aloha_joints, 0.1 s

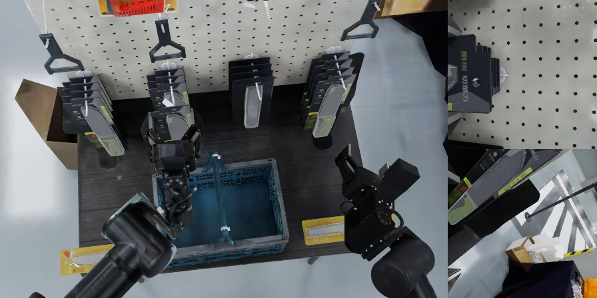R joints 6 -24 8 -119 -61 21 -53, 507 -285 294, 85 -25 -46, -43 -84 -33, 90. L joints -31 31 -52 -101 47 8 50, 609 114 381, 100 0 -10, 0 -100 3, 78. Camera 137 57 1412, 35 -4 -94, -10 -99 0
[-0.539, 0.547, -0.908, -1.762, 0.821, 0.135, 0.874, 0.73, 0.104, -0.426, 0.138, -2.069, -1.062, 0.362, -0.922, 0.85]

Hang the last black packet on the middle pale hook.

[-0.535, 0.544, -0.915, -1.747, 0.804, 0.118, 0.867, 0.63, 0.104, -0.426, 0.138, -2.069, -1.062, 0.362, -0.922, 0.85]
